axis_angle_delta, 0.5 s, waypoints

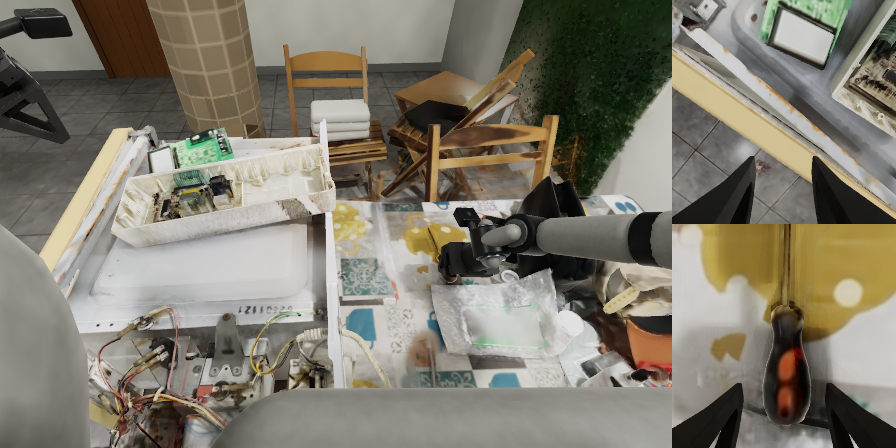R 512 -210 40, 39 16 -91, 9 -99 -13, 51. L 461 427 418, 23 -24 -94, -72 -69 0, 36. Base. Camera 66 58 649, 69 -1 -72, -1 -100 1

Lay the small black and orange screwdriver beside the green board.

right position: 0.1 0.1 -2.0; rotation: 0.04 -0.58 0.82 0.1; gripper: 1.2
left position: -4.6 5.5 1.1; rotation: 0.05 0.02 1.00 7.7; gripper: 3.6
base: 0.0 0.0 0.1
